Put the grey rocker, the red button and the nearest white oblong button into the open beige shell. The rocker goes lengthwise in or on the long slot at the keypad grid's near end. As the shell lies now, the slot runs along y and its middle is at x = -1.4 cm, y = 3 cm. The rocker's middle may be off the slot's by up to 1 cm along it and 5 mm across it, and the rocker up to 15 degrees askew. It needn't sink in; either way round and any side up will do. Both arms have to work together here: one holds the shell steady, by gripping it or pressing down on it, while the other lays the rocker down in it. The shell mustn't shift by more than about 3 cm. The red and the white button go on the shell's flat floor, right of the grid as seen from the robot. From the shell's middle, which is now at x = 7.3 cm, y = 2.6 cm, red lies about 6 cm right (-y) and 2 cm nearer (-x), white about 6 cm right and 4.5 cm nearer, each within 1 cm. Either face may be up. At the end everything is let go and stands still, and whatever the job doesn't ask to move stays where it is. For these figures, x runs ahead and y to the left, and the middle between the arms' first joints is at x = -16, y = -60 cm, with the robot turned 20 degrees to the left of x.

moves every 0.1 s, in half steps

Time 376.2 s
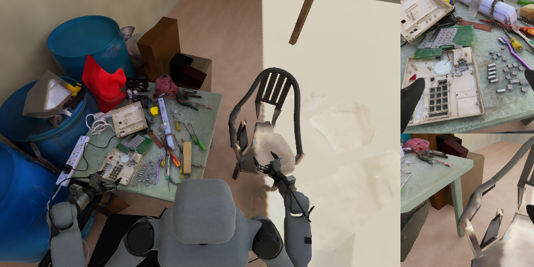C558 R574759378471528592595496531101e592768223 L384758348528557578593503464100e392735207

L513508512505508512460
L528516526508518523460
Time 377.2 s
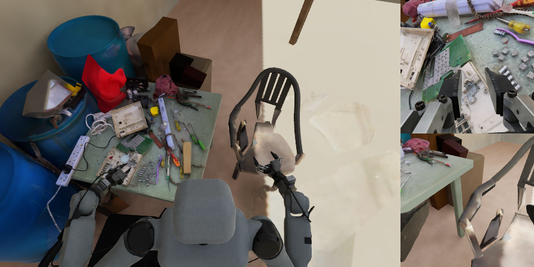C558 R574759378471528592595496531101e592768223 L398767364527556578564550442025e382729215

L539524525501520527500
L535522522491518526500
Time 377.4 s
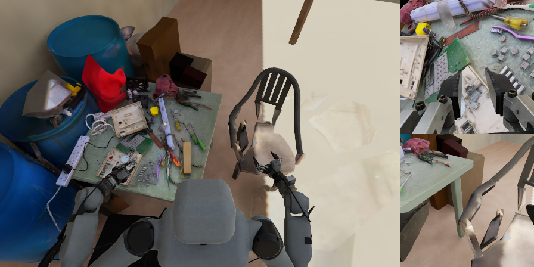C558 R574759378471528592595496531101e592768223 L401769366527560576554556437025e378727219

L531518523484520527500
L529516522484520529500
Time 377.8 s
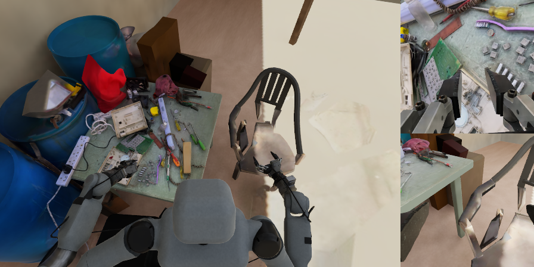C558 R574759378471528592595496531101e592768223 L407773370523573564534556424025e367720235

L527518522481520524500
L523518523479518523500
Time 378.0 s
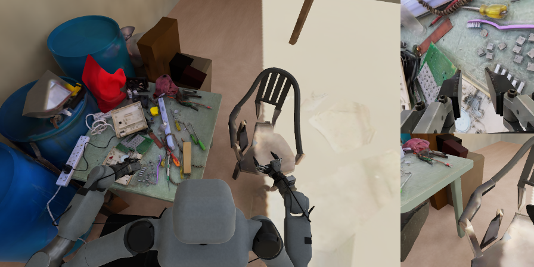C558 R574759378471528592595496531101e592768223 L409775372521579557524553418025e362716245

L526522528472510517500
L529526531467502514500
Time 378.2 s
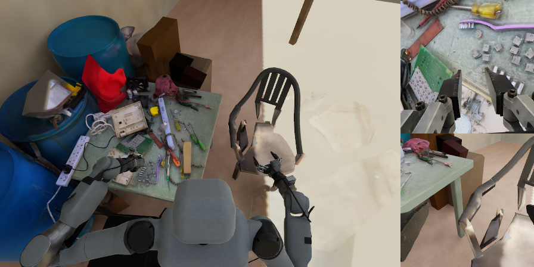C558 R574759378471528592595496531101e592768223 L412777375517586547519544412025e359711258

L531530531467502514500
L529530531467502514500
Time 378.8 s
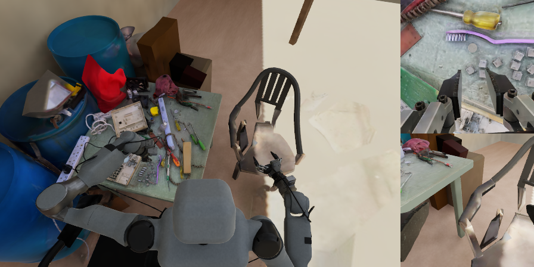C558 R574759378471528592595496531101e592768223 L420785382506598519514518403025e362700297

L508528508479498507500
L509528511479500509500
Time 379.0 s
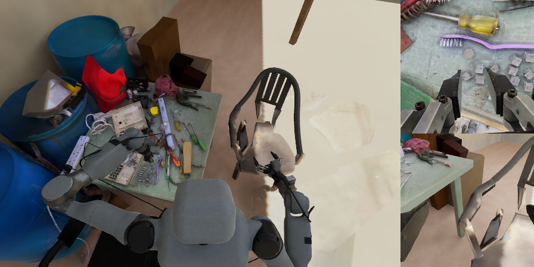C558 R574759378471528592595496531101e592768223 L422788383504599511514510401025e365697304

L499516512486500506500
L499512510491498504500
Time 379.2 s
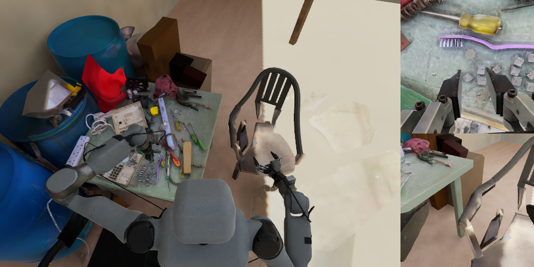C558 R574759378471528592595496531101e592768223 L422790384502600507514506401025e367695309

L502514507495498503500
L504516501495500503500
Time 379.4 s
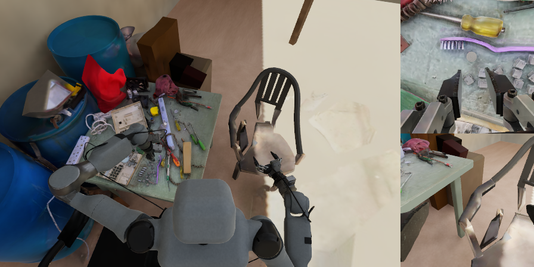C558 R574759378471528592595496531101e592768223 L423791384501600505514505401025e368694311

L501512504495500503500
L502508507
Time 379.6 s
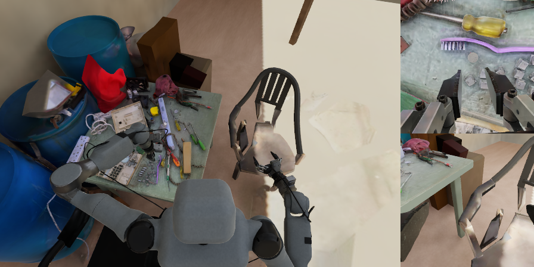C558 R574759378471528592595496531101e592768223 L423792385501600504514504401025e370693313

L501510502496500501500e516480519
L502510501496500501500e517476521
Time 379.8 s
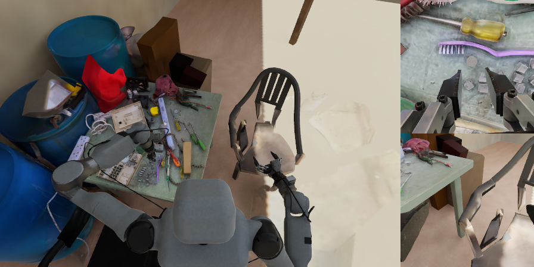C558 R574759378471528592595496531101e592768223 L424793385501600502514502401025e371692314

L496506505497500503500
L497504503
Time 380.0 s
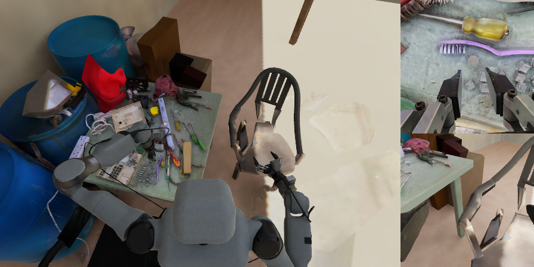C558 R574759378471528592595496531101e592768223 L424793385500600501514501401025e372691316

hold
hold
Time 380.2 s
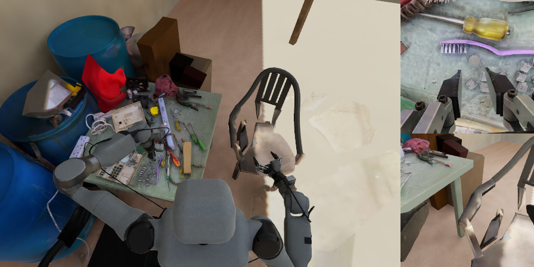C558 R574759378471528592595496531101e592768223 L423793386500600501514501401025e372691316

hold
L507520498
L515538498
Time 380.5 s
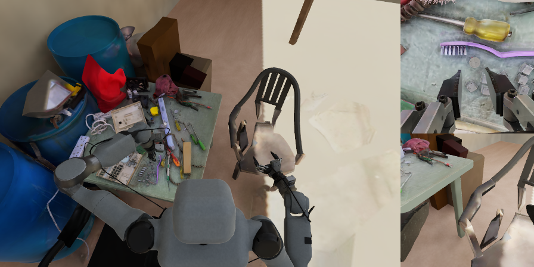C558 R574759378471528592595496531101e592768223 L424796386500600501514501401025e372691317

L511544497
L507538498
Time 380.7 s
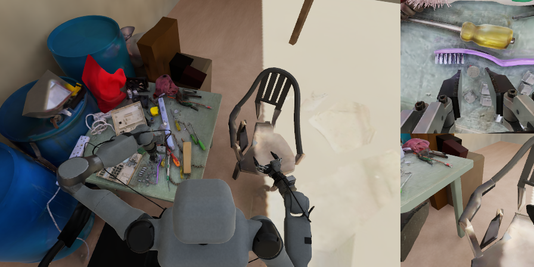C558 R574759378471528592595496531101e592768223 L425800385500600501514501401025e373693318

L502522501e509488511
L502510501e512478509
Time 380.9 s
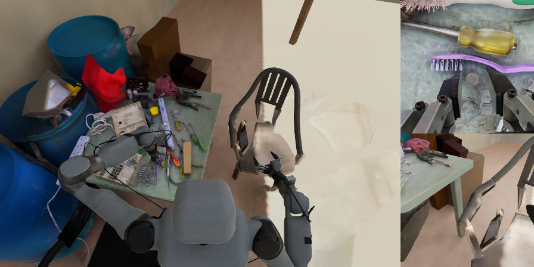C558 R574759378471528592595496531101e592768223 L426802385501600500514500401025e374692319

L495500505501500502474
L495500503501500502475
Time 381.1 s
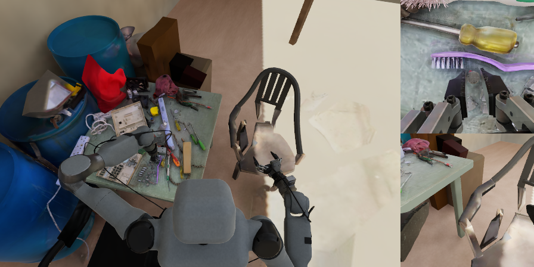C558 R574759378471528592595496531101e592768223 L426802385500600501514501401013e374691320

L498498501500500500485
L499498502500500500489
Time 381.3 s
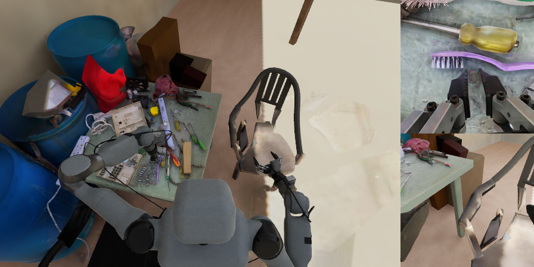C558 R574759378471528592595496531101e592768223 L425802385500600500514501401011e374691320

L499498502500500500489
L499500502500500500489
L496474501
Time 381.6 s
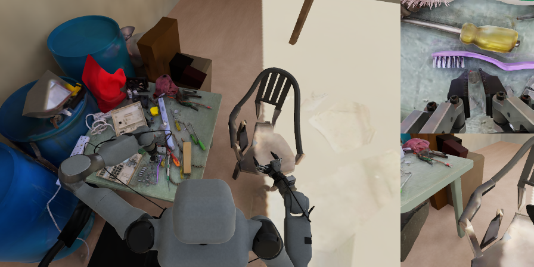C558 R574759378471528592595496531101e592768223 L425802385500600500514500401011e374690319

L492448498502502501490
L467448493504506501490
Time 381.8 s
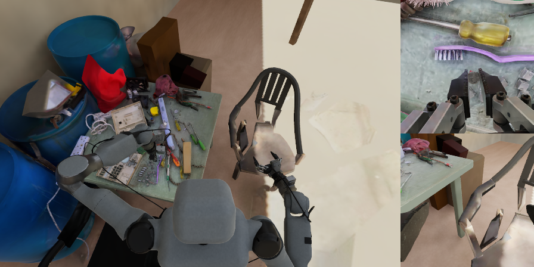C558 R574759378471528592595496531101e592768223 L424796384500600501512501401011e373688317

L445466483502510501490e480472453
L438480477500508500490e480478453
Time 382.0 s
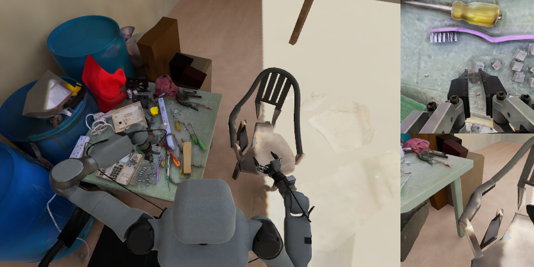C558 R574759378471528592595496531101e592768223 L418794382500600501508501400011e371686312

L435488478500506500490
L432496477500508500490
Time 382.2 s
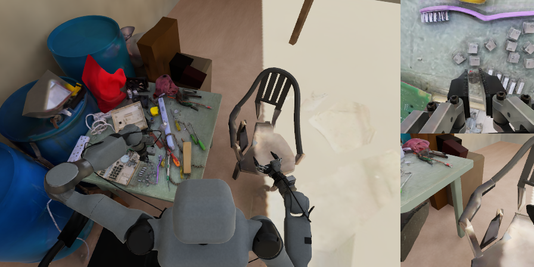C558 R574759378471528592595496531101e592768223 L412793380500600501505501400011e369685307

L430500475500508500490
L459498485
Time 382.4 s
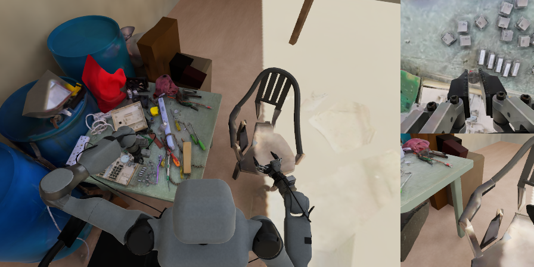C558 R574759378471528592595496531101e592768223 L405793378500600501503501400011e366686303

L459498485500504500490
L443498480500510500490e484502458
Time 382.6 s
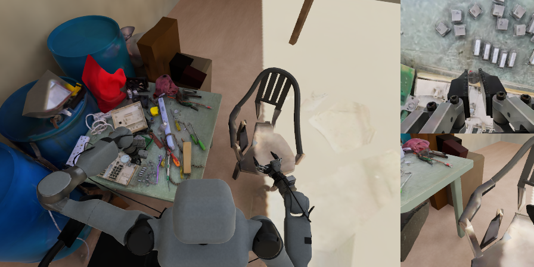C558 R574759378471528592595496531101e592768223 L401793376500600500499500400011e365687300

L428500476500508500490e481508449
L454498487
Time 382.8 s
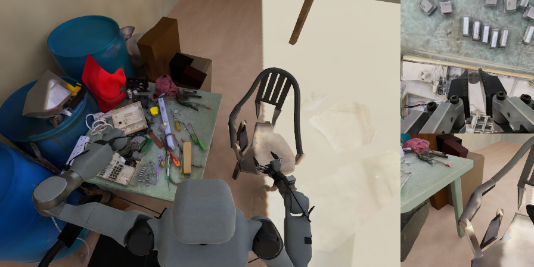C558 R574759378471528592595496531101e592768223 L395793374500600500497500400011e363688295

L456500486502504501490
L449502482502508501490
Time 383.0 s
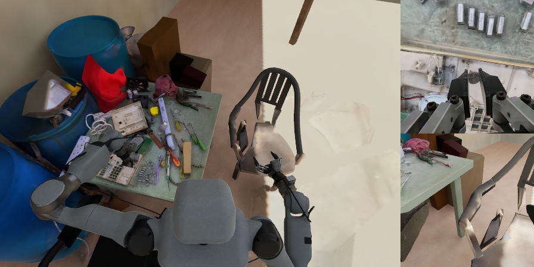C558 R574759378471528592595496531101e592768223 L390793373499600501494501400011e362689292

L448506479501504498490
L467502491e497500482
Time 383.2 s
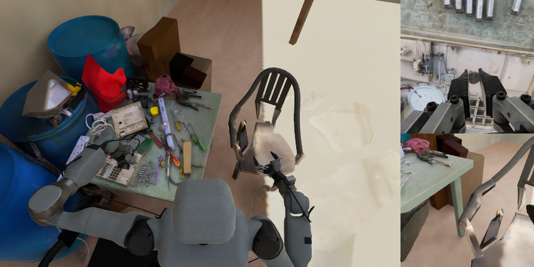C558 R574759378471528592595496531101e592768223 L386794371500600501493501400011e361691289

L478510496500502500490e500492494
L480518497
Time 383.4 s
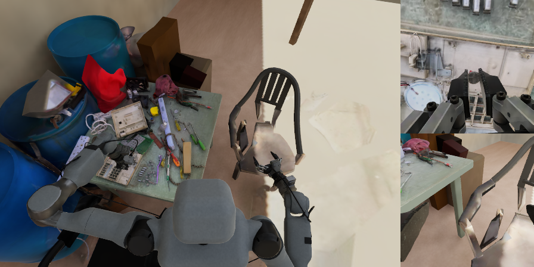C558 R574759378471528592595496531101e592768223 L384795370500600501492501400011e361691288

L483522495500504500490
L485520494
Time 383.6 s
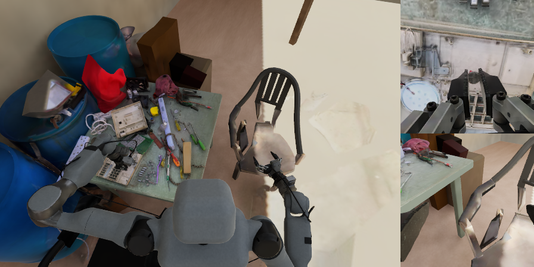C558 R574759378471528592595496531101e592768223 L382797370500600501490501400011e361691288

L489516495
L492514498
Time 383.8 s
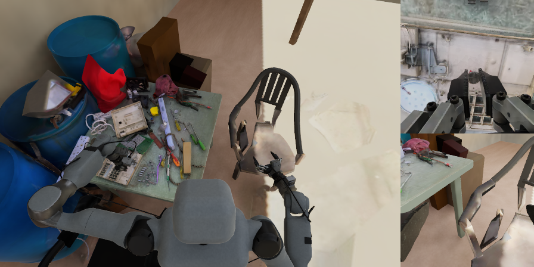C558 R574759378471528592595496531101e592768223 L382798370500600501490501400011e361692288

L497514497
L499512498e503488505
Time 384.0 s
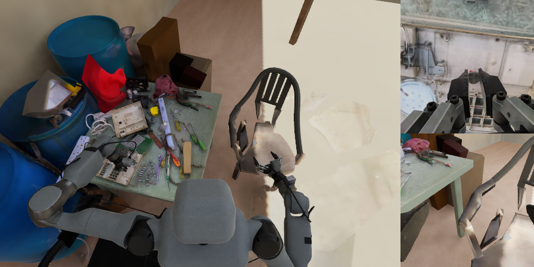C558 R574759378471528592595496531101e592768223 L381799369501600501490501400011e361691288

L498512499e504486507
L498508501
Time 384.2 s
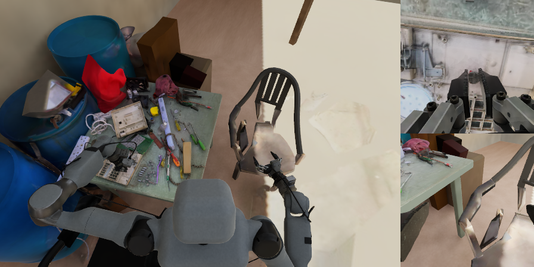C558 R574759378471528592595496531101e592768223 L381800369500600501490501400011e361690289

L499508502
L500506500
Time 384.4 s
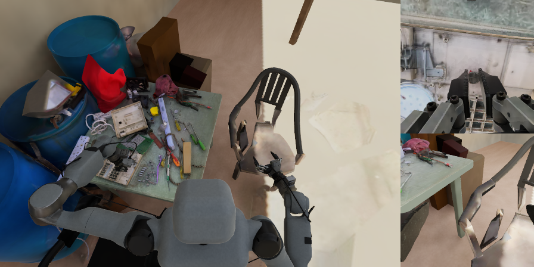C558 R574759378471528592595496531101e592768223 L381801369500600501490501400011e361690289

L499504498
hold
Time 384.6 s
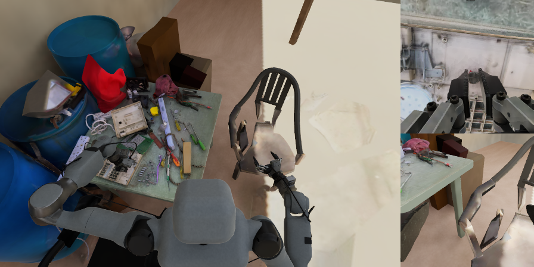C558 R574759378471528592595496531101e592768223 L381801369500600501490501400011e361690289

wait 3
L499500502502502501514
L501500502500502500512
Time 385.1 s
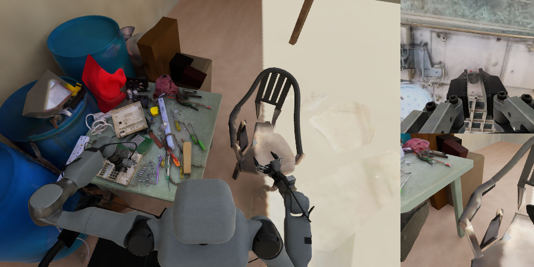C558 R574759378471528592595496531101e592768223 L381801369500600501490501401016e361690289

L502500501500500500509
hold
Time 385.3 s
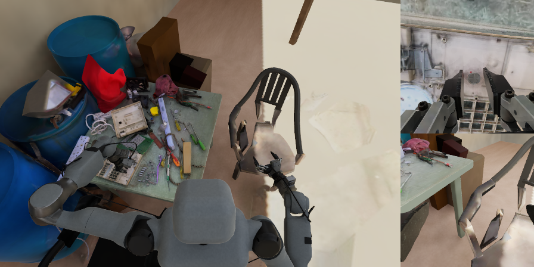C558 R574759378471528592595496531101e592768223 L381801369500600501490501401022e361690289

hold
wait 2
L502478501
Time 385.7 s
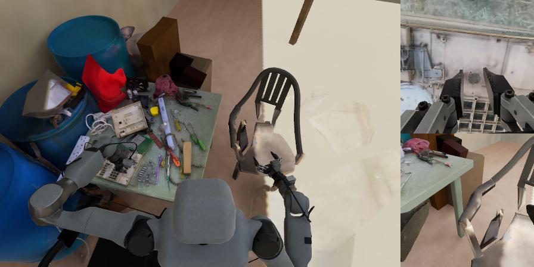C558 R574759378471528592595496531101e592768223 L381801369500600501490501401022e361690289

L504458499500502500500
L526456487502510501500
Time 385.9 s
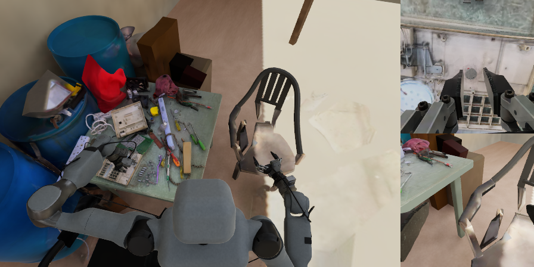C558 R574759378471528592595496531101e592768223 L382797368499600501488501401022e361690287

L549464472502518501500
L544480475501514498500
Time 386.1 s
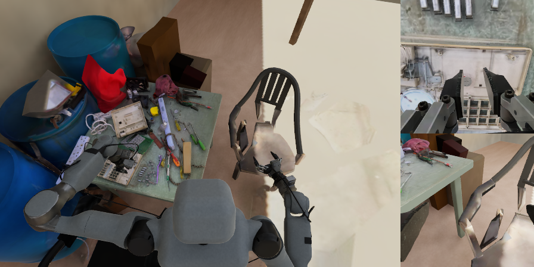C558 R574759378471528592595496531101e592768223 L386794366500600501483501402022e360692284

L544492475501512498500
L546500469500514500500e501492490
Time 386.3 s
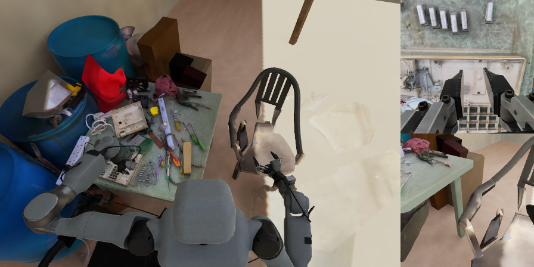C558 R574759378471528592595496531101e592768223 L390793363500600502479502402022e360692283

L548500468498514499500e502486494
L536498475498512499500
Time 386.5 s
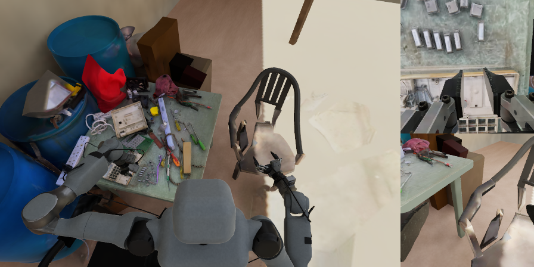C558 R574759378471528592595496531101e592768223 L395793360500600501474501403022e360691282

L531500479500510500500
L526502482500508500500
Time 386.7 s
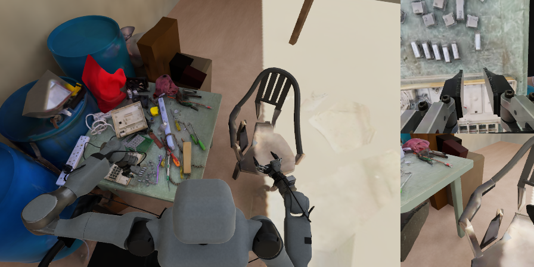C558 R574759378471528592595496531101e592768223 L397793359500600501471501404022e360691281

L523502484498506499500e504486501
L513500489e505480504
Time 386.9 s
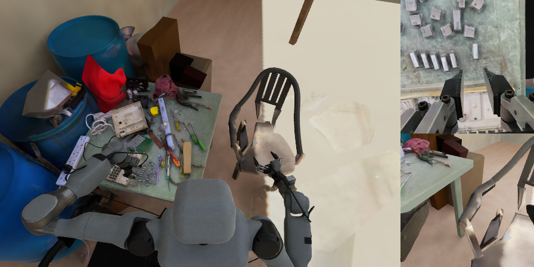C558 R574759378471528592595496531101e592768223 L400794357501600501470501405022e360690282

L508498492499504502500
L508500492
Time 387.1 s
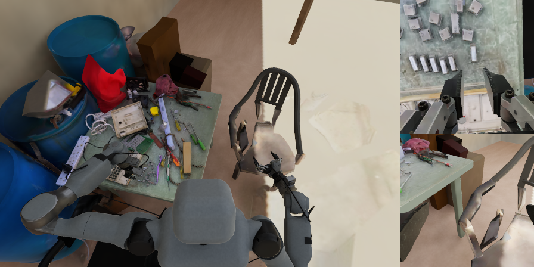C558 R574759378471528592595496531101e592768223 L400794357500600501469501405022e360689282

L510500494500504500500
L510500494
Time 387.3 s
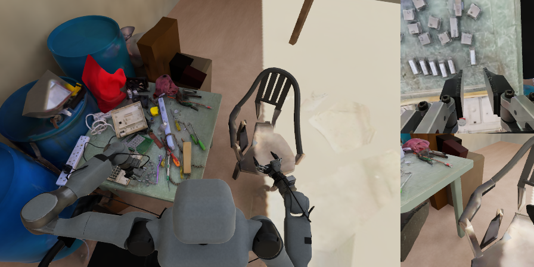C558 R574759378471528592595496531101e592768223 L401794356500600501468501405022e360689282

L508500494e505478504
L508500494500504500500e507474504
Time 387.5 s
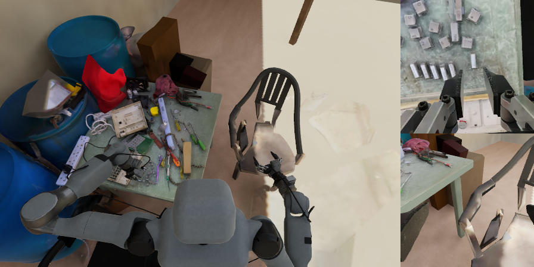C558 R574759378471528592595496531101e592768223 L402794356500600501467501406022e361687282

L504498493
L505498495
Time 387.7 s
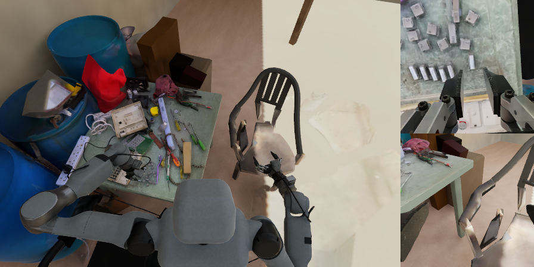C558 R574759378471528592595496531101e592768223 L403794355500600501466501406022e361686282

hold
hold
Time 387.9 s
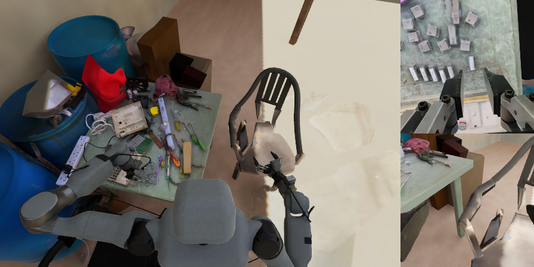C558 R574759378471528592595496531101e592768223 L403794355500600501466501406022e361686282

hold
R500500500500500500460 L502520499500496500500
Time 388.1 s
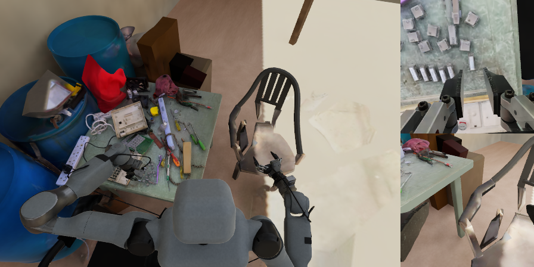C558 R574759378471528592595496531097e592768223 L403794355500600501466501406022e361686283

R500500500500500500460 L506540500500492500500
R500500500500500500460e521476491 L505544495
